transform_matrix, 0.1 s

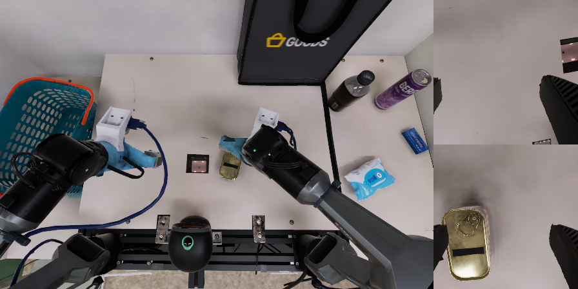R 247 -120 254, 21 -6 -98, -33 -94 -2, 95. L 240 186 280, 27 -4 -96, -19 -98 -1, 91. Camera 107 -24 835, 28 0 -96, 1 -100 0
right matrix: 0.918 -0.334 0.214 0.247 -0.330 -0.942 -0.059 -0.120 0.222 -0.017 -0.975 0.254; gripper: 0.095
left matrix: 0.944 -0.188 0.271 0.240 -0.184 -0.982 -0.039 0.186 0.274 -0.013 -0.962 0.280; gripper: 0.091

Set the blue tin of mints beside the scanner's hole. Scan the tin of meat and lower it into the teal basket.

right matrix: 0.851 -0.464 0.245 0.253 -0.442 -0.886 -0.142 -0.206 0.283 0.013 -0.959 0.260; gripper: 0.096
left matrix: 0.933 -0.197 0.301 0.239 -0.190 -0.980 -0.052 0.121 0.305 -0.008 -0.952 0.277; gripper: 0.090
